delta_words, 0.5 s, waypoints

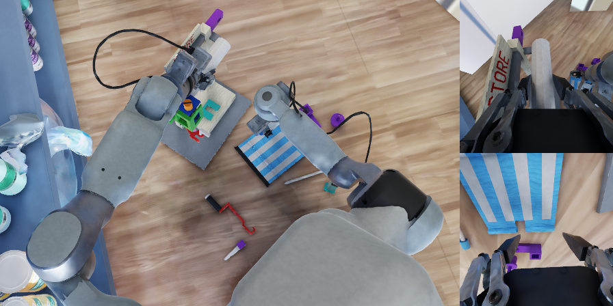R 174 1387 506, 22 96 18, -63 -1 78, 86. L -61 1068 545, 30 72 63, 82 14 -55, 43. Camera 1433, 0 96 27, 100 0 0

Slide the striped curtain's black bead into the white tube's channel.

R right 8 down 34 away 5 tipaway 0 close 1 L right 0 close 43
